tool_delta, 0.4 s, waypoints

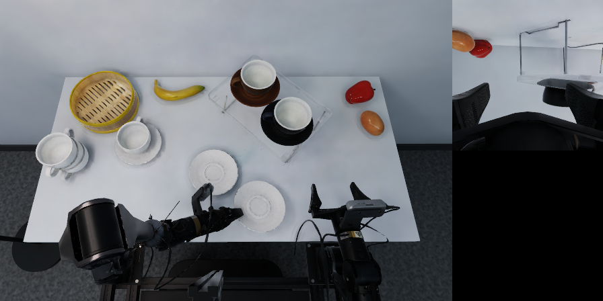R 290 737 186, -2 31 95, -100 4 -4, 99. L 33 812 132, 84 44 32, -41 90 -16, 4. Camera 881, 0 93 37, 100 0 0

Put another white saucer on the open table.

R500500500500500500501 L501515511498500500496
